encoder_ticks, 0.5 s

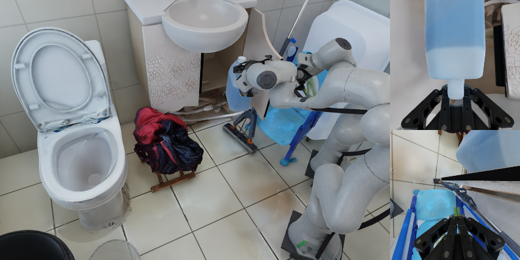R joints -4 -68 -8 -167 -11 129 -74, 335 -291 491, 49 -9 -87, 81 -31 49, 0. L joints 23 -18 -52 -124 -93 148 -88, 534 -182 596, 49 -76 -43, 84 55 -1, 28. Camera 221 913 1295, 32 -62 -72, -87 -49 4
2000,1275,1962,151,1928,3512,1206,0,2308,1848,1453,642,992,3735,1045,28

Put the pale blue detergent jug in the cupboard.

2000,1275,1962,151,1928,3512,1206,0,2307,1823,1455,652,971,3762,1026,0
